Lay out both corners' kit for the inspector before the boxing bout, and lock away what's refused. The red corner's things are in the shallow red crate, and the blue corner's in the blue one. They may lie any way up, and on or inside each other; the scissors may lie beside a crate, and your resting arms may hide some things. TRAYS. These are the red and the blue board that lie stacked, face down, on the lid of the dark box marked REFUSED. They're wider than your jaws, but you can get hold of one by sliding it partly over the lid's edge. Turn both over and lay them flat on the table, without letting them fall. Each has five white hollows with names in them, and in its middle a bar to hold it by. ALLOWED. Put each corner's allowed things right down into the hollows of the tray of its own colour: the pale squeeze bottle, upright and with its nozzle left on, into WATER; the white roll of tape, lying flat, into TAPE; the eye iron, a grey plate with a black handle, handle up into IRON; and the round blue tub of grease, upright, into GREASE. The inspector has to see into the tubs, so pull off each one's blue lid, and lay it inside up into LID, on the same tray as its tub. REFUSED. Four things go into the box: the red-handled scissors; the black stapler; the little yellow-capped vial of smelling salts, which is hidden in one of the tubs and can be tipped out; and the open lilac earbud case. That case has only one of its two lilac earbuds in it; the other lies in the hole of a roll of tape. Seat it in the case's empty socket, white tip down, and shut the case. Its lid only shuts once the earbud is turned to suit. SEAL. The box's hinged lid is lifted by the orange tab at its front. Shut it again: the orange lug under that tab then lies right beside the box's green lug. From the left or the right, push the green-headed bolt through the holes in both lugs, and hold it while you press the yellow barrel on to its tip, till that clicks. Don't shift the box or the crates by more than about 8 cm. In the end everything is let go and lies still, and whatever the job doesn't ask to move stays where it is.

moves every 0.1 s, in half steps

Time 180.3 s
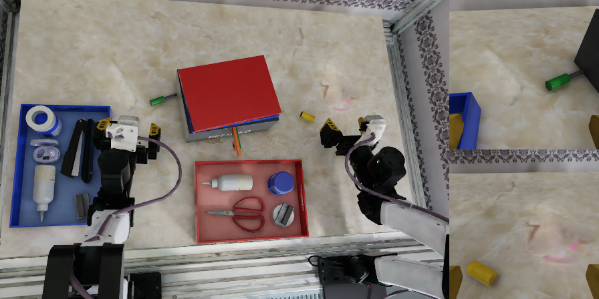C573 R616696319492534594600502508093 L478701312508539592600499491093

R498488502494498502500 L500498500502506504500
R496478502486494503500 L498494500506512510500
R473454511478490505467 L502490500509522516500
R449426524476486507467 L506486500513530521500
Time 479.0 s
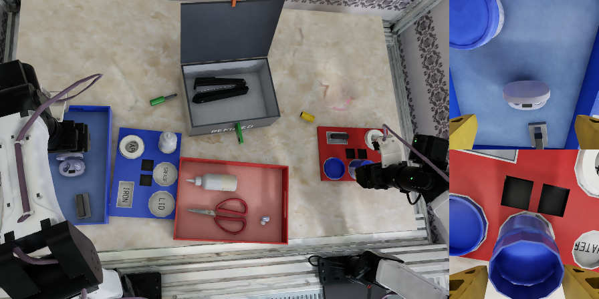C573 R636704286500597525597494522054 L443694294500600500600500508072

R498508494466500498490
R499508486472500499490
R499512484476502499490
R499514486478502497490
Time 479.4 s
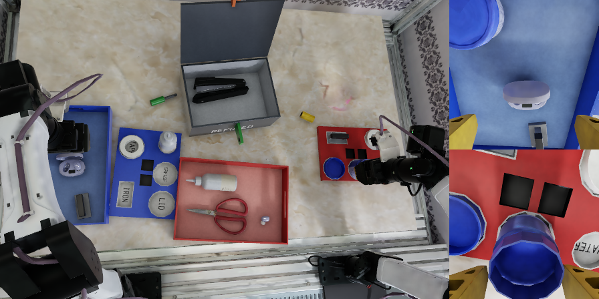C573 R636705286500599517597496523054 L443694294500600500600500508072

R499514486480502497490
R499514484480502497490
R499518482480502499490
R499520480480502499490
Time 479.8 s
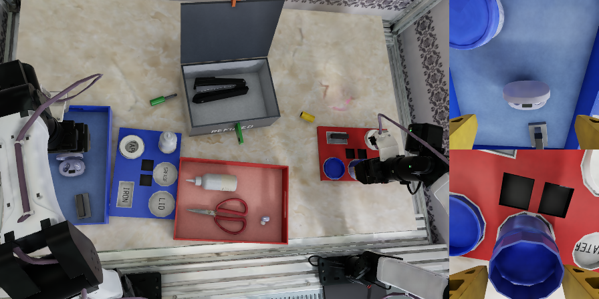C573 R636705286500599515597496523054 L443694294500600500600500508072

R499520480480500499490
R499520480480500499490
R499520480480500499490
R499520480480500499490
R499520480482500499490
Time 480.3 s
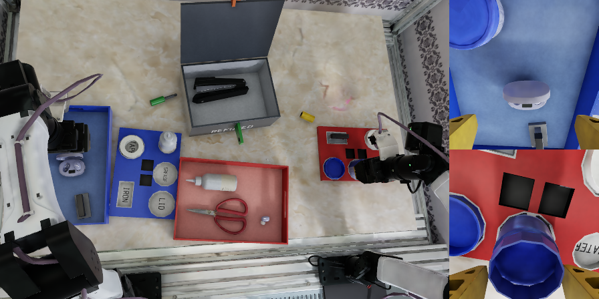C573 R636705287500599514597497523054 L443694294500600500600500508072

R499520478484500497490
R499518478486500497490
R499518478486500497490
R499518478486500497490
R499520478486500497490
R499520478486500497490
R499518478486500499490
R499518478486500499490
R498512490488500499490
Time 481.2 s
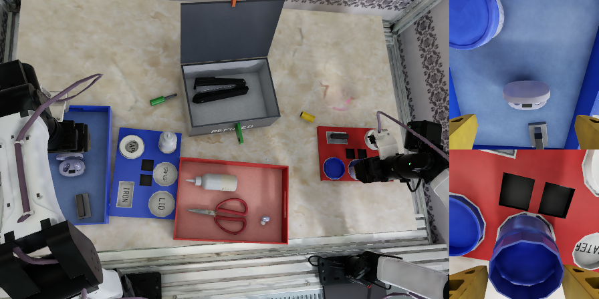C573 R636705287501599513597496523054 L443694294500600500600500508072

R496506502488500499490
R496506502488500499515
R496506500492500498515
R498506498496500498512
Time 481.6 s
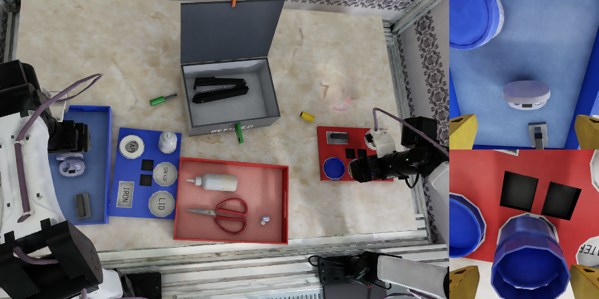C573 R635706287500600508597498524067 L443694294500600500600500508072

hold
hold
hold
R502476500
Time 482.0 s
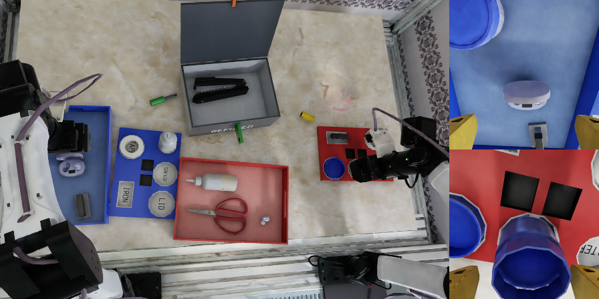C573 R635706287501600508597497524067 L443694294500600500600500508072

R502456498
R500430496500502500500
R498410494502504500500
R473414477502508500500
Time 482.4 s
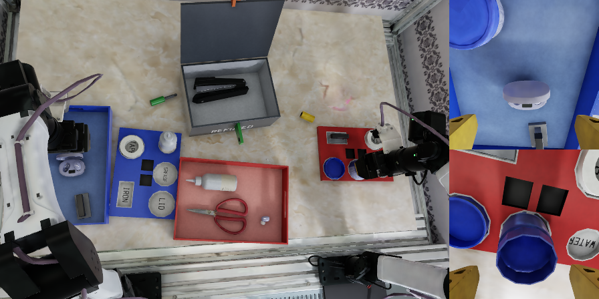C573 R636700288501600508597497523067 L443694294500600500600500508072

R450426460500512502500
R436442449498514502500
R432456447496516502500
R430466449498518502500
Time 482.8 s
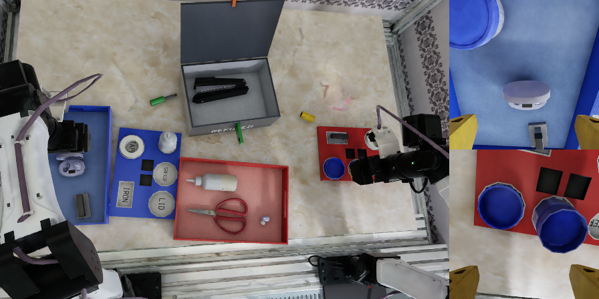C573 R624691283501600508598498520067 L443694294500600500600500508072

R428474449500518502500
R454482458500518500500
R456492454498518500460
R450502448496518500460
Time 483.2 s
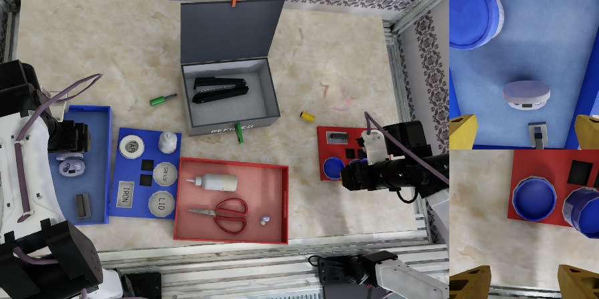C573 R614688278500600510599499516039 L443694294500600500600500508072

R437504441496516500477
R456502454498514500500
R460502458498518498500
R456506456498520498500
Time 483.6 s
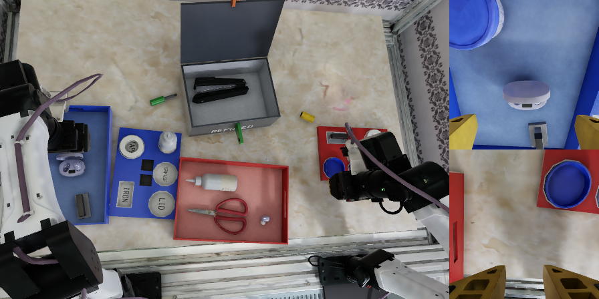C573 R603689272499600509599499513027 L443694294500600500600500508072

R438510447498518498500
R460508458498516498500
R464512464500520498500
R457516466500520498500
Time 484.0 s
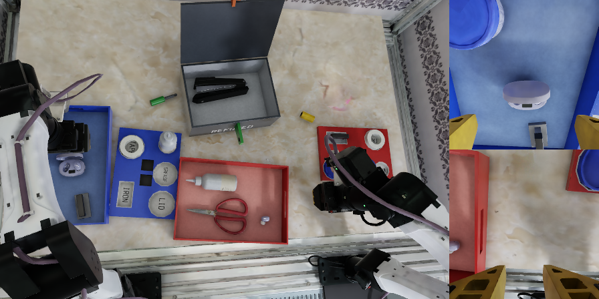C573 R593690265500600508600500510027 L443694294500600500600500508072

R444522459500518498500
R457520472502516500500
R465528480502518498500
R471530487502518498500
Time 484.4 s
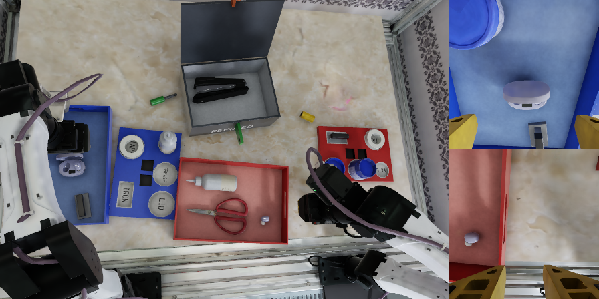C573 R585692260500600507600500506027 L443694294500600500600500508072

R467532486502516498500
R471530487502514500500
R476524493504514500500
R482522495504512498500
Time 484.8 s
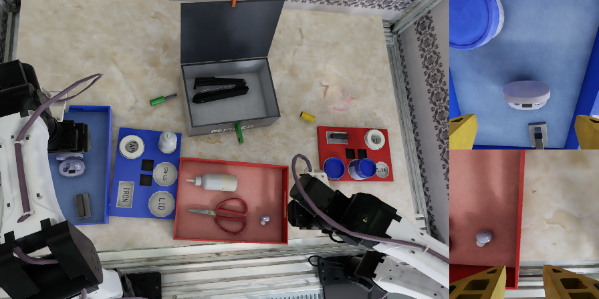C573 R579695257499600507600500501027 L443694294500600500600500508072

R490518498502508498500
R496520500502508498500
R500520500502506498500
R500524498502506498500
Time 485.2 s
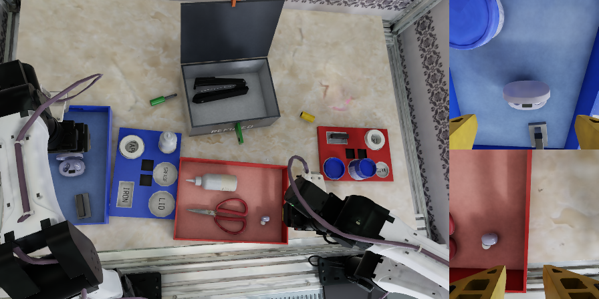C573 R578696256499600508600501498027 L443694294500600500600500508072

R498526498502506496500
R500524500502506496500
R500520502
R504514502
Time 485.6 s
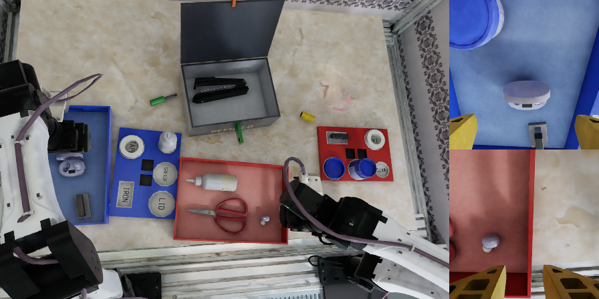C573 R576699256499600508600501496027 L443694294500600500600500508072

R506512502
R508510502
R508510500
R508510500
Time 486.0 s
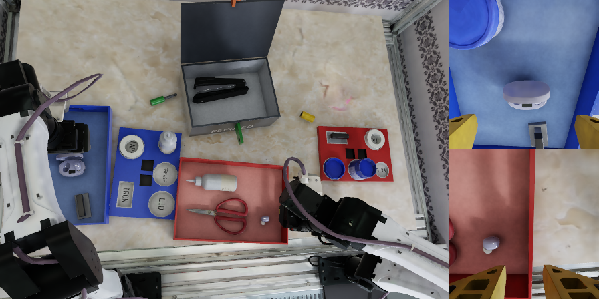C573 R577699256500600508600501495027 L443694294500600500600500508072

R508508500
R504506502
hold
hold
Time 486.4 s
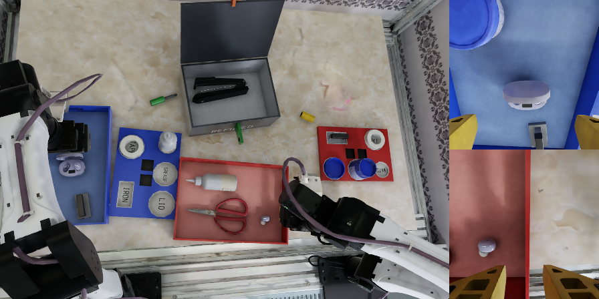C573 R577700256501600509600499495027 L443694294500600500600500508072

hold
hold
R506514498
R512528497
R514534495
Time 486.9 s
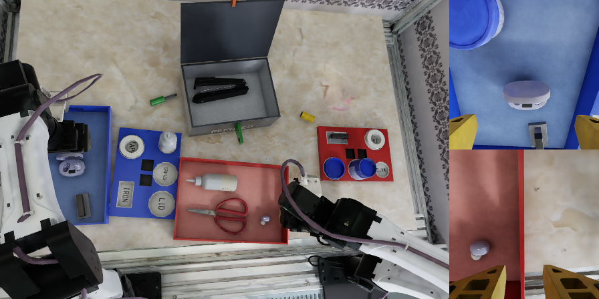C573 R578703256502600508600498495027 L443694294500600500600500508072

R510532498
R500514504
R496502508
R492506508
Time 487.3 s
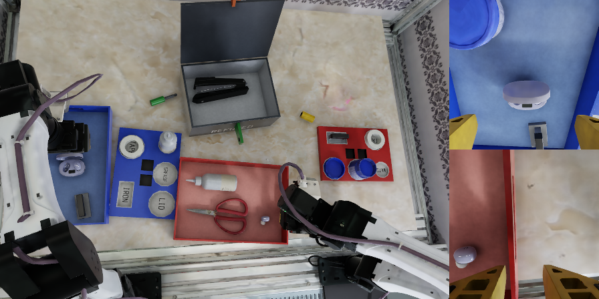C573 R580707254503600508600497495027 L443694294500600500600500508072

R494516506
R498526504
R498530504
R496520506
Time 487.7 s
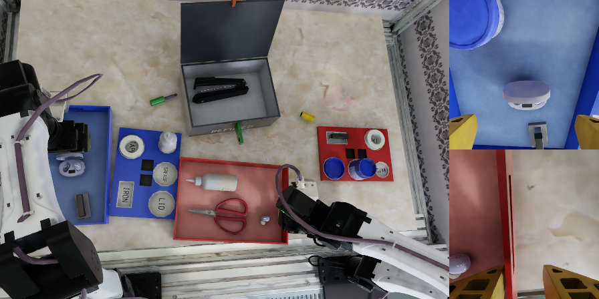C573 R580711254502600508600498495027 L443694294500600500600500508072

R494508508
R494500506
R496498504
R498498504498500500473
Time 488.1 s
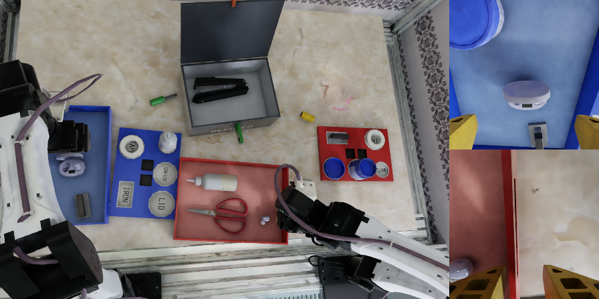C573 R580712255501600509600499495027 L443694294500600500600500508072

R500498504498500500473
R502498500498500498490
R506498498
R506498498
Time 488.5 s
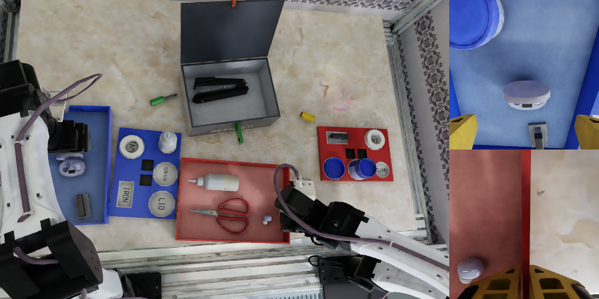C573 R579712255500600509600500496004 L443694294500600500600500508072

R504498498
R512498503
R520498507498498498497
R528498511498496498497
R535500514498494498497
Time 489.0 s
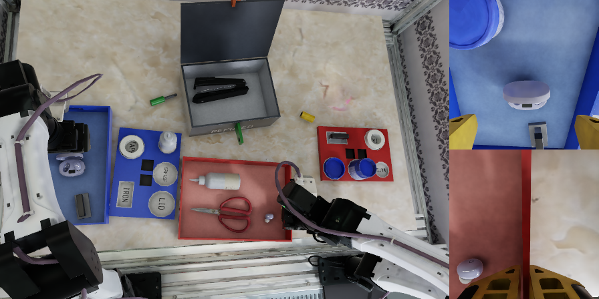C573 R580712257501600509600499497004 L443694294500600500600500508072

R540500512498494498497
R542500510500492500497
R544500508500492500497
R544500508500490500497
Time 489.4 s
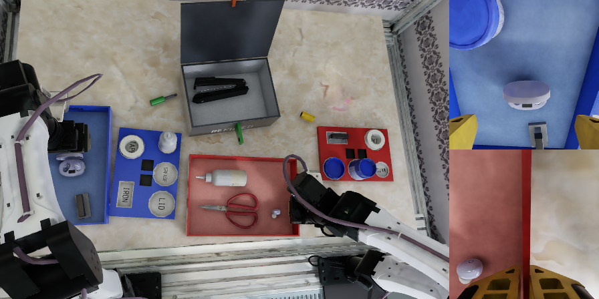C573 R586712260501600508600499500004 L443694294500600500600500508072

R538500506500490500497
R532500505500490500497
R522500499502492500497
R514500495502494500497
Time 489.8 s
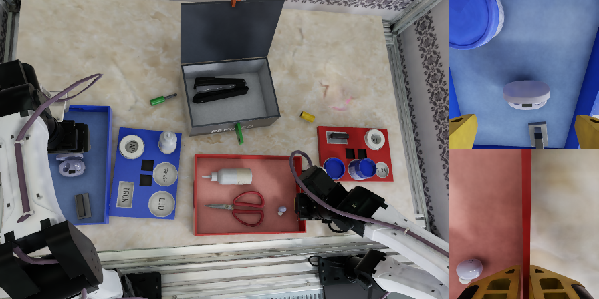C573 R589712262501600508600499502004 L443694294500600500600500508072

R510500492
R508500492
R508500492
R508498492
R508498494502496500521
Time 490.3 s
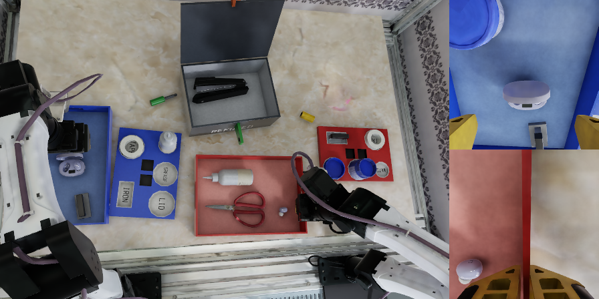C573 R590712261501600508600499502006 L443694294500600500600500508072

R504500496500496500521
R502498500500496500515
R496496504
R494496506
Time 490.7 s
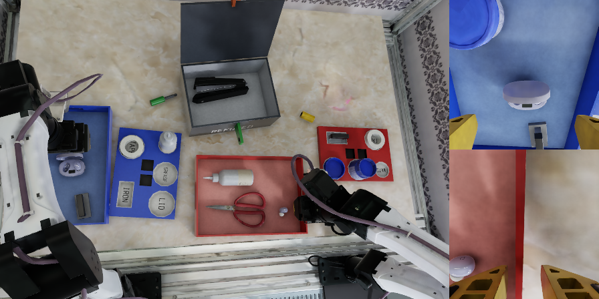C573 R591713260502600507600498505023 L443694294500600500600500508072

R494496506
R494484506
R494472506
R494452506
R492436508
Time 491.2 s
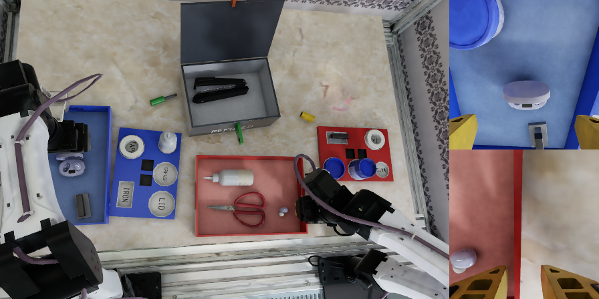C573 R591709260502600508600498505023 L443694294500600500600500508072

R492440508
R496452504
R500472500
R498484500
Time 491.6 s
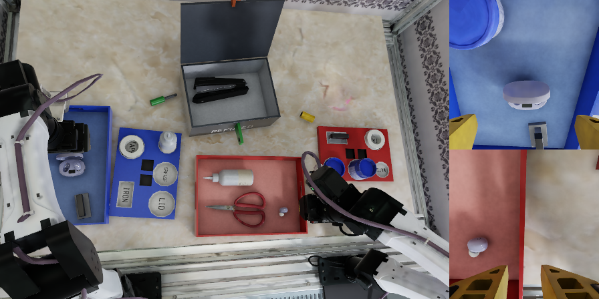C573 R591704260502600508600498505023 L443694294500600500600500508072

R496488504
R494488506
R492488508
R492488510
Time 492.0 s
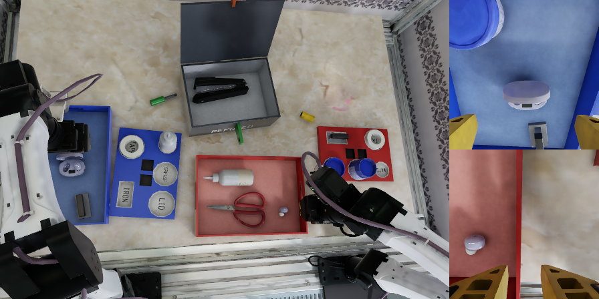C573 R592703260502600507600498505023 L443694294500600500600500508072

R492488508
R494492506
R498496502
hold
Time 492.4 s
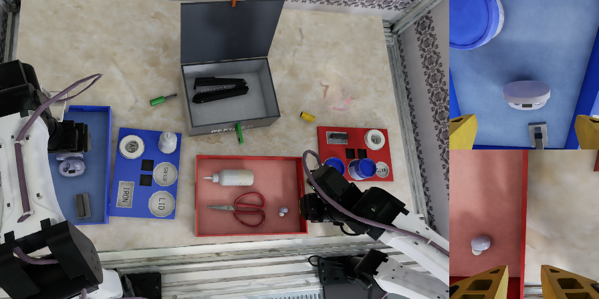C573 R591702261501600508600498505023 L443694294500600500600500508072

hold
R496496500500510502500
R494492498500518502500
R486490495500534502509
R480490493498546500509
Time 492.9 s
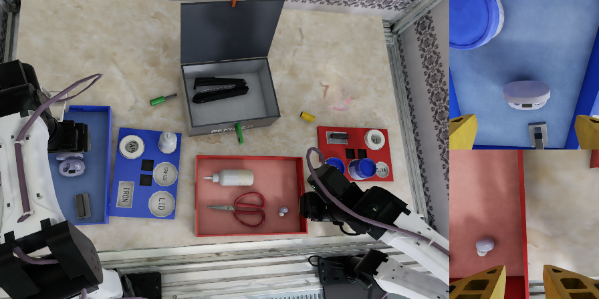C573 R590700261501600509600500495029 L443694294500600500600500508072

R470494489498554500506
R467502486496558498500
R465514484494560496500
R467518484494560494500
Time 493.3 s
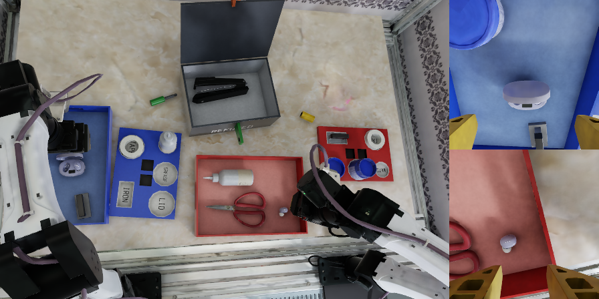C573 R584699260501600508596502471032 L443694294500600500600500508072

R477518487496548494500
R480518489496544496500
R484520491496542496500
R482520491496538494500
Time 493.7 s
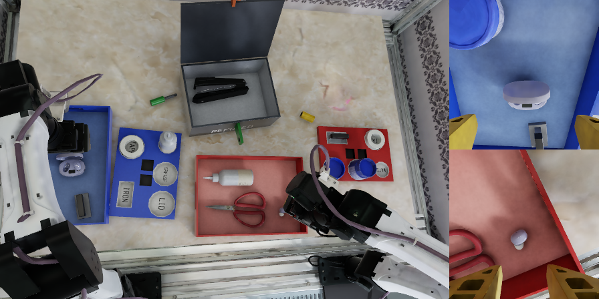C573 R580700259502600507588501452032 L443694294500600500600500508072

R484518493496530494500
R486520493498530496500
R488522493498534496500
R488524493498536496500
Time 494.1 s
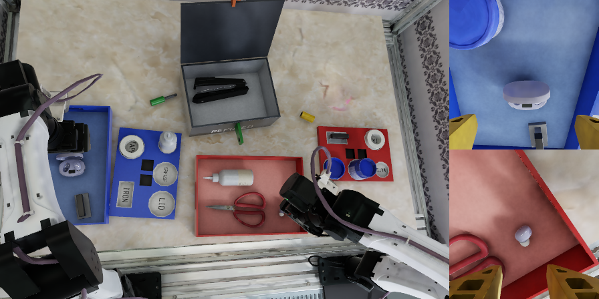C573 R578701259503600505579501439032 L443694294500600500600500508072

R488526495498532496500
R490524500498528496500
R490520500500520498500
R492518500500512498500
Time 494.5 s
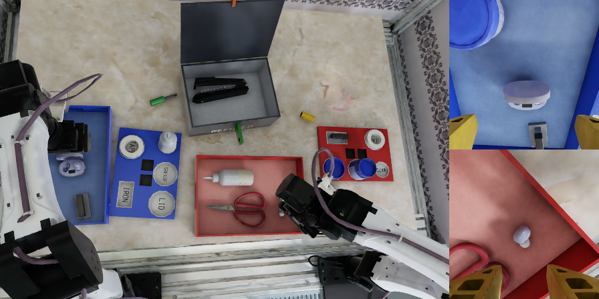C573 R578702258505600504571500430032 L443694294500600500600500508072

R492516500500506498500
R492516500
R494516500
R494516500
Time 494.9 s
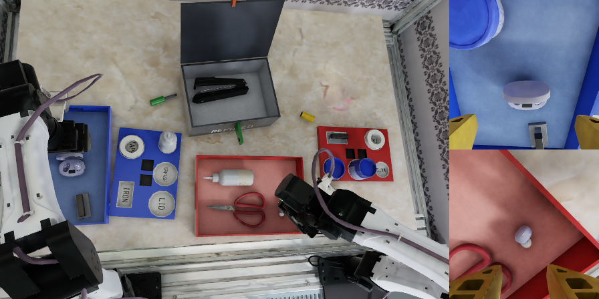C573 R578703258505600504570500428032 L443694294500600500600500508072

R494514500
R496508500
R500504500
hold
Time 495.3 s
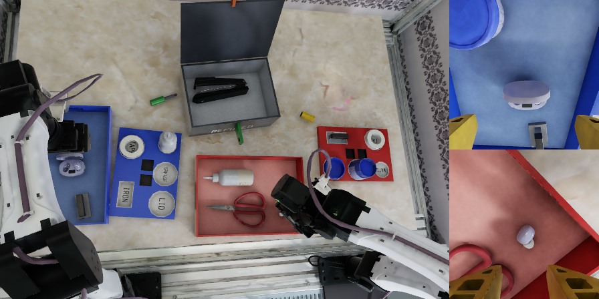C573 R577704258505600504570499428032 L443694294500600500600500508072

hold
R502502498
R502502498
R502502498
R502502498
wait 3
R504522498498500500500
R504538500496502500500
R506542498
R506540500
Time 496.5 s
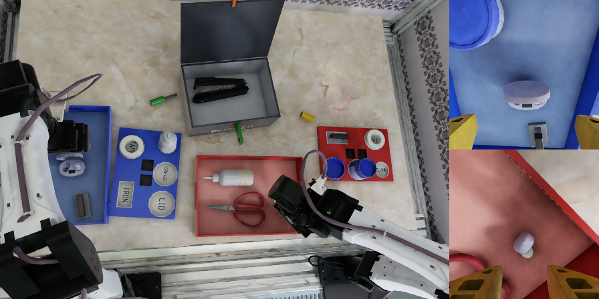C573 R577708258507600503570498428032 L443694294500600500600500508072

R502534500
R502532500
R502530500
R502522500
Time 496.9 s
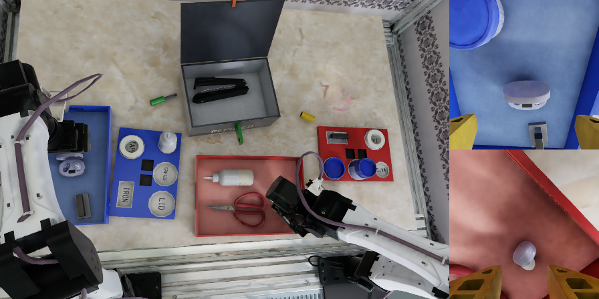C573 R577712258506600504570498428032 L443694294500600500600500508072

R502520500
R504522498
R506524498
R508526496
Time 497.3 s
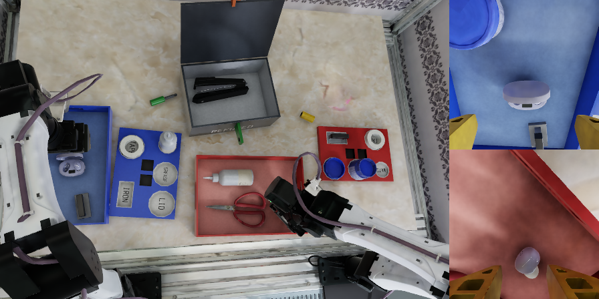C573 R577715259506600504570499428032 L443694294500600500600500508072

R506520498
R506514498
R506508498
R506506496
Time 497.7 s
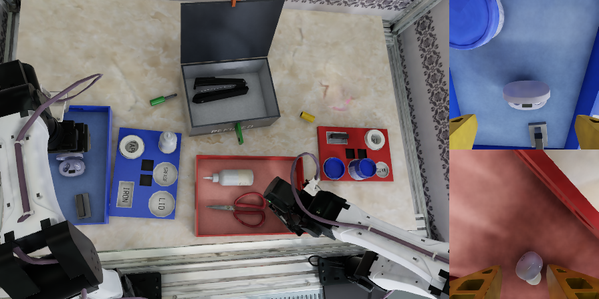C573 R577716259506600504570499428032 L443694294500600500600500508072

R508506496
R506506496
R504504496
R500502496
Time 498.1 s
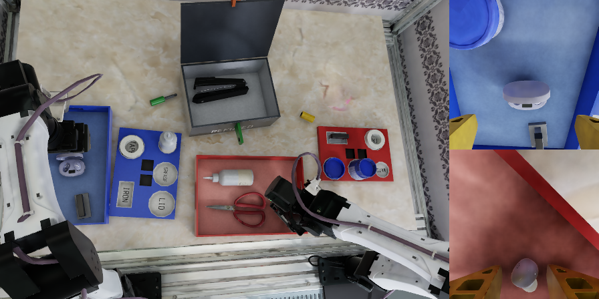C573 R578717259506600503569498427032 L443694294500600500600500508072

R498500496
hold
hold
hold
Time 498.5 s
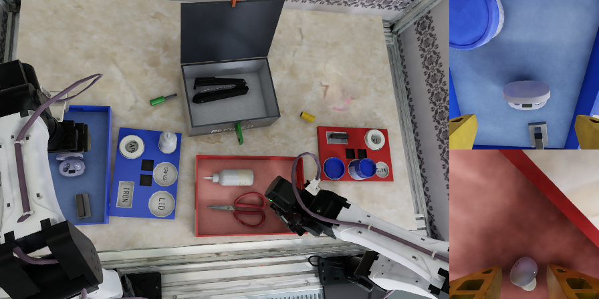C573 R577717258506600503569498428032 L443694294500600500600500508072

hold
R500500500500500500479
R500500500500500500479
R500500500500500500488
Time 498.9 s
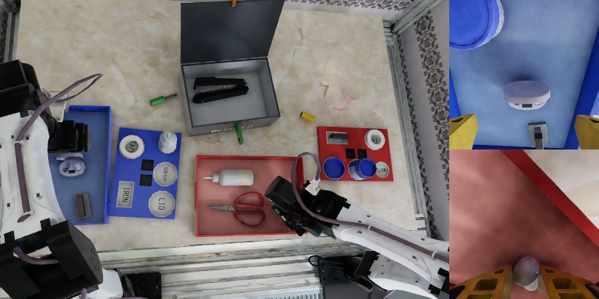C573 R577717258505600502569498428017 L443694294500600500600500508072

R500500500500500500495
R500500500500500500495
R500500500500500500495
R500500500500500500505
hold
R500488500
R500476500
R492474510
R483470519502500498500
R473472527
